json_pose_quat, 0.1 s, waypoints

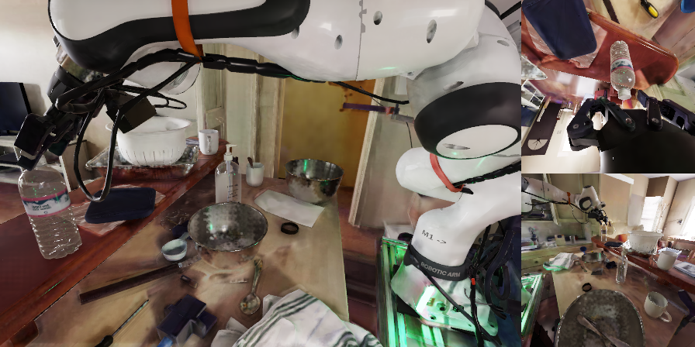R 714 406 352, 53 29 -80, -49 87 -1, 70. Camera 214 636 505, 35 -86 -38, -92 -39 4
{"arm": {"position": [0.714, 0.406, 0.352], "rotation": [0.309, -0.241, 0.917, 0.078], "gripper": 0.070}}

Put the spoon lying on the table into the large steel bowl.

{"arm": {"position": [0.668, 0.386, 0.372], "rotation": [0.279, -0.184, 0.939, 0.080]}}
